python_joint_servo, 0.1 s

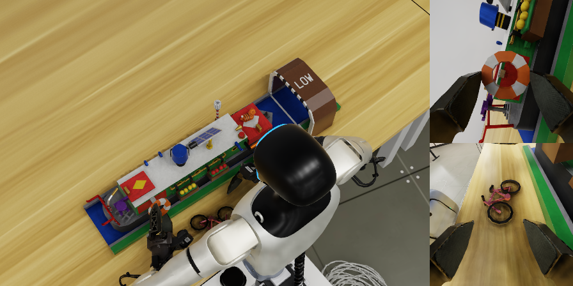R joints -8 -38 46 11 19 -7 54, 162 -26 39, -9 87 -48, 99 1 -16, 63. L joints -17 66 -93 11 20 -12 69, 232 159 99, 83 -55 -4, -21 -24 -95, 55. Camera -308 417 1554, 37 -29 -88, -62 -79 0
right.servo_j([-0.145, -0.662, 0.805, 0.194, 0.330, -0.120, 0.949])
right.gripper.move(0.063)
left.servo_j([-0.304, 1.145, -1.624, 0.194, 0.354, -0.213, 1.196])
left.gripper.move(0.055)

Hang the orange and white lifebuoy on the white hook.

right.servo_j([-0.145, -0.662, 0.805, 0.193, 0.330, -0.120, 0.949])
right.gripper.move(0.062)
left.servo_j([-0.333, 1.115, -1.611, 0.248, 0.336, -0.252, 1.180])
left.gripper.move(0.045)
